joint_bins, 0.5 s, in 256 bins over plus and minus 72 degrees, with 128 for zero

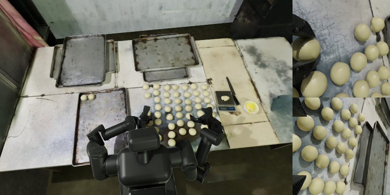R joints 13 -11 -46 -132 17 51 80, 378 -438 139, 76 31 -57, 38 -92 0, 108. L joints -43 25 -72 -109 87 32 68, 440 -64 29, 64 -24 -73, -35 -94 0, 51. Camera -122 -14 1347, 48 -3 -88, -9 -100 -1

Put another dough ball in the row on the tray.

128 128 128 128 128 128 128 255 123 136 135 120 139 134 130 115
